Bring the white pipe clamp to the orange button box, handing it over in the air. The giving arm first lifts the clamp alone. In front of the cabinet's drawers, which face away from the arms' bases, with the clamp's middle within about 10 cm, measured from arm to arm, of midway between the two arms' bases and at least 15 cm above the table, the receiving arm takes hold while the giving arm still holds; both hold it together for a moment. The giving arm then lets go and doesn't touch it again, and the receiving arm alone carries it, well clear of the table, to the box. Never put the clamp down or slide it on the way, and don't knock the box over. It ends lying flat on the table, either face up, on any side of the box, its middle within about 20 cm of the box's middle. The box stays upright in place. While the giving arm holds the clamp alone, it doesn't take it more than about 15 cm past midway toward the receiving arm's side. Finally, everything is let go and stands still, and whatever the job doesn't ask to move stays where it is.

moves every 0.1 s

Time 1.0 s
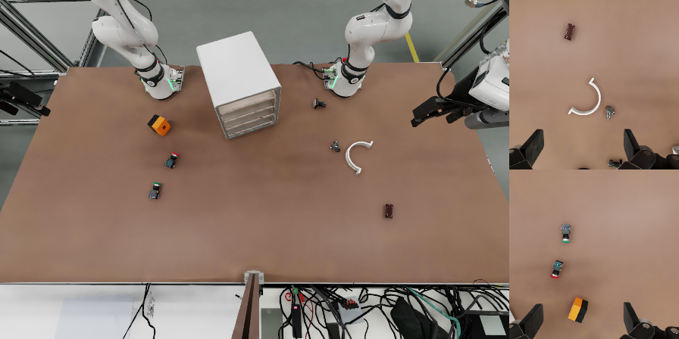C570 R348613332501600501400501507090e362563448 L618619325505600504400505493089e624564440

L501506504500499500460
L503511507500497500460
L506528517499491500460
L510542527499485500473
L514557540498477500489
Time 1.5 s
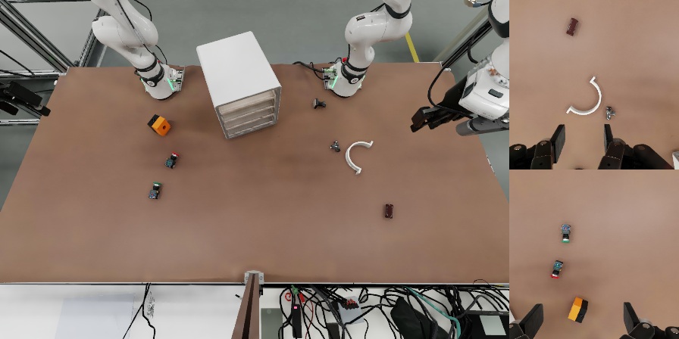C570 R348613332501600501400501507090e362563448 L620628327505600506401506486046e624564442

L516565550497471501500
L515566554496467501500
L514565555495465501500
L513561552495464501500
L511558548495464502500
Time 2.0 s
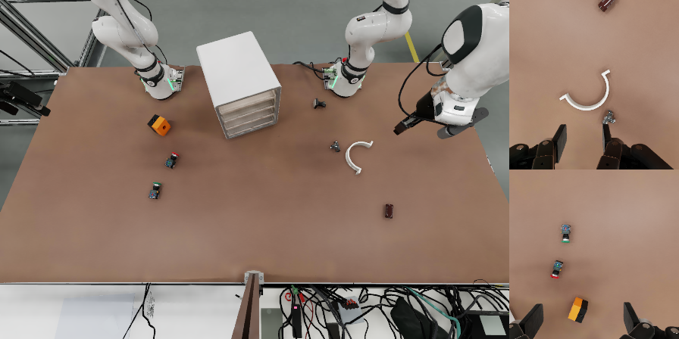C570 R348613332501600501400501507090e362563448 L626653341504600506415507448044e623563455

L510557544495464502500
L509556541495464502500
L509557539495463501500
L508557537495463501500
L508560536495463500500
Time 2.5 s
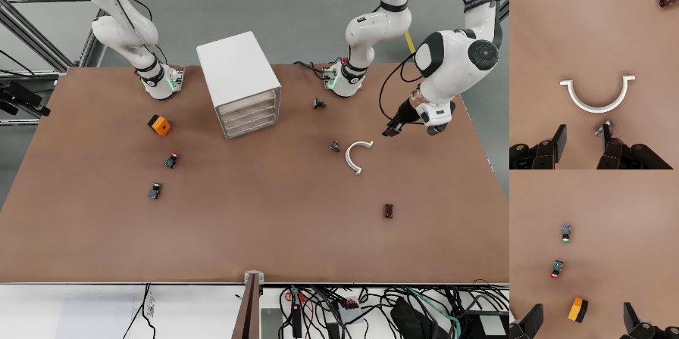C570 R348613332501600501400501507090e362563448 L630674353502600505442505418044e621563461

L508562535496464500500
L508568534496464500500
L508573532496465501500
L506574525497470501500
L504573519498475501500
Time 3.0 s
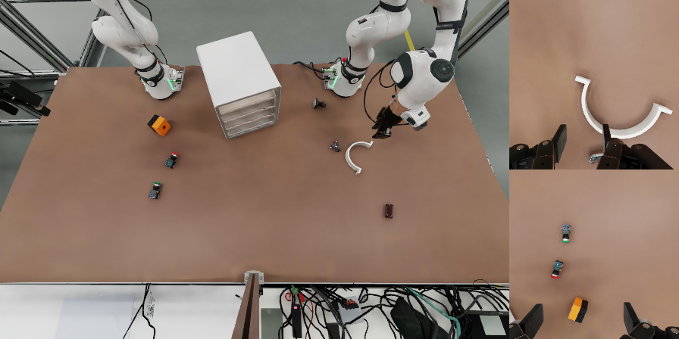C570 R348613332501600501400501507090e362563448 L634700364501600501481501402044e620563459

L501557510499483501500
L499543503500489502500
L499524499500494501500
L500511497499497501500
L500502496
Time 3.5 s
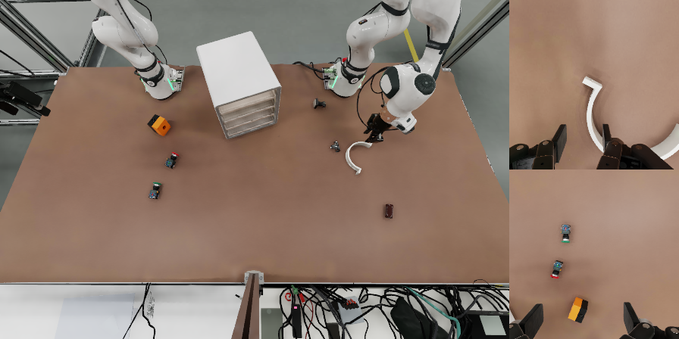C570 R348613332501600501400501507090e362563448 L634716368500600501495501400044e624563444

L501498496
L501497496
L501498497
L500498497
L500498498
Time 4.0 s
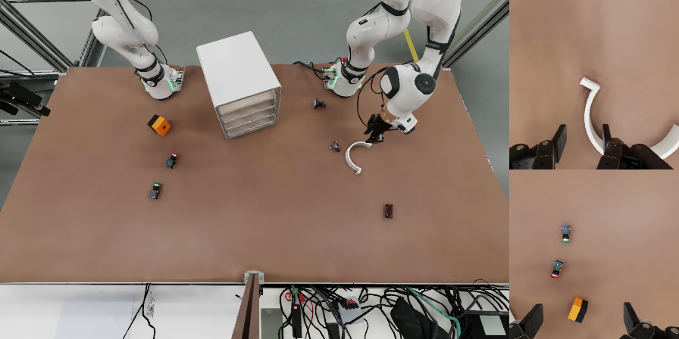C570 R348613332501600501400501507090e362563448 L634716367500600500495500400044e624563444

L499498499
hold
hold
hold
hold
L500505501
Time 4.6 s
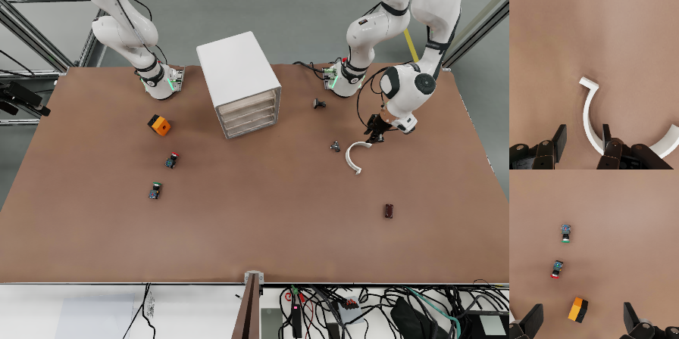C570 R348613332501600501400501507090e362563448 L634716367500600500496500400044e625563444

L500511501
L500525502
L499540504
L499548506
L499551506
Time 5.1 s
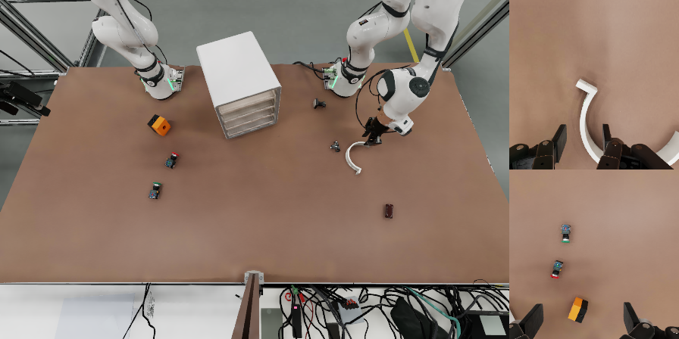C570 R348613332501600501400501507090e362563448 L634723366500600498497498400044e627565437

L498543505503501500500
L499533503
L501521500
L500513498
L499508499
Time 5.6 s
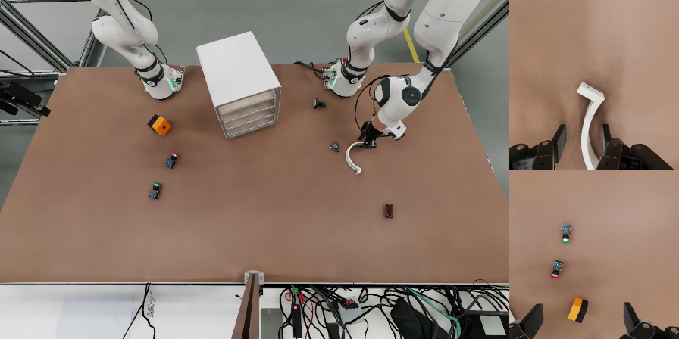C570 R348613332501600501400501507090e362563448 L634731367500600500499500400044e633568427

L499506500
L499506501
L499506501
L499506501
L499505500
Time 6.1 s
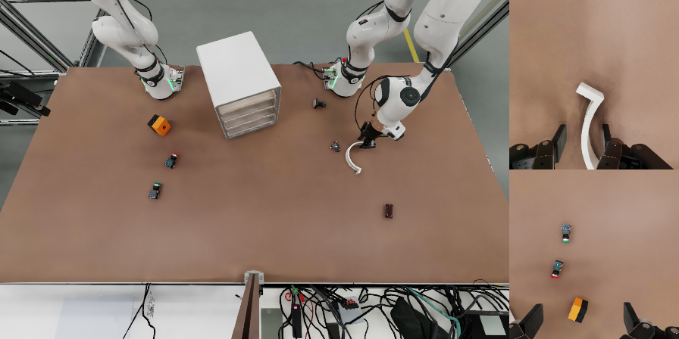C570 R348613332501600501400501507090e362563448 L634732368501600500497500400044e633569426

L499504499
L500502499
hold
hold
hold
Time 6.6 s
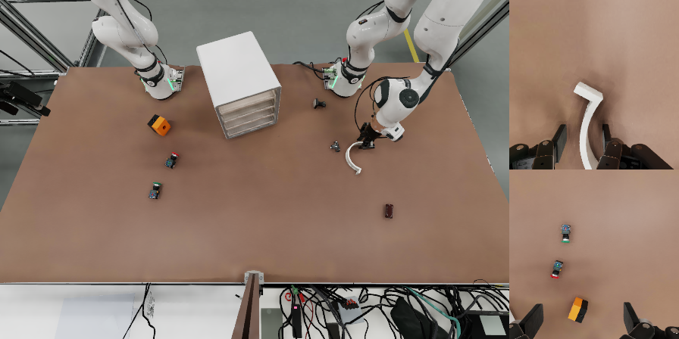C570 R348613332501600501400501507090e362563448 L634733367500600500497500400044e633569424

hold
hold
R504502500500500500460 L500499501499500500460
R509504500500500500460 L500499501499500500460
R522509501501501500460 L500499501500500500460
R534515501502502499466 L500499502500500500472
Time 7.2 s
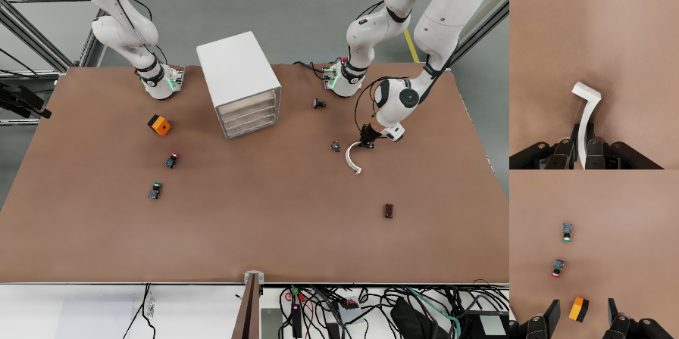C570 R351614333501600502400501507053e363563448 L634733367500600500497500400010e633569424

R547520501503504499481 L500499502500500500488
R556524500503504499490 L500499502500500500492
R560525500504505498500 L500499502500500500492
R562526500504506497500 L500499502500500500492
R561526500504507497500 L500492502
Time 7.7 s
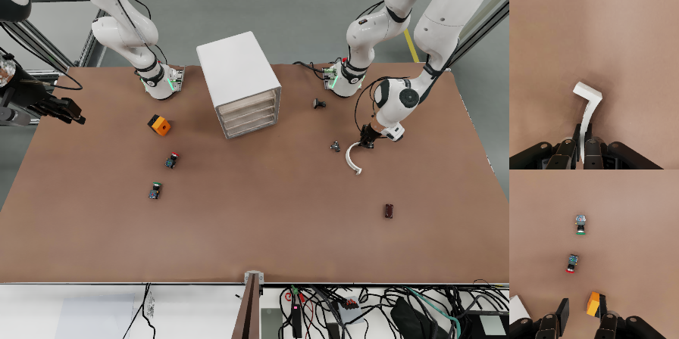C570 R371623333500600508401500511038e365564446 L634733367500600500497500400008e633569425

R561526500505507496500 L500485502
R561526500505507496500 L501465502
R561525500506507496500 L502445503
R561525500506508496500 L499421503500504499492
R562525499506508496500 L495404503499507499492
